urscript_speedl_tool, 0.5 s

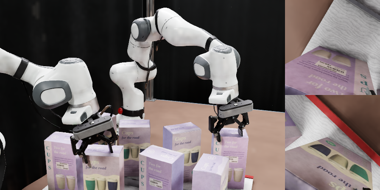R -145 549 1075, 21 98 8, -92 22 -34, 81. L 328 546 1225, 15 99 3, -97 15 -20, 81. Camera 771, 0 29 96, 100 0 0

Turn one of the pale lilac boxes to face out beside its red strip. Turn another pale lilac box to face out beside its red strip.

speedl(in_tool([-0.004, 0.024, -0.006, 0.01, 0.07, 0.39]), a=5) # right
rq_move(0) # right
speedl(in_tool([-0.028, 0.002, 0.000, 0.00, 0.06, 0.44]), a=5) # left
rq_move(2) # left
